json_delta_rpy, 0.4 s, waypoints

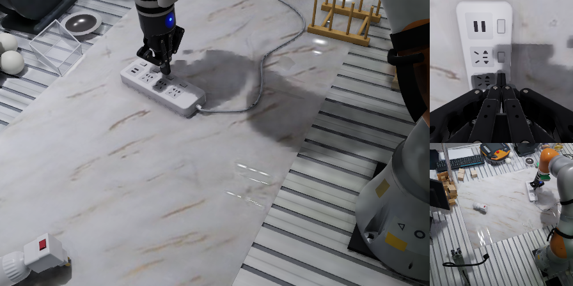R 596 -142 52, 0 0 -100, -21 -98 0, 0. Camera 88 554 743, 33 -58 -74, -89 -45 -4

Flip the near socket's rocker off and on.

{"arm": {"position": {"x": -20.9, "y": 3.9, "z": -1.2}, "rotation": {"roll": 0.0, "pitch": -0.1, "yaw": 0.0}}}
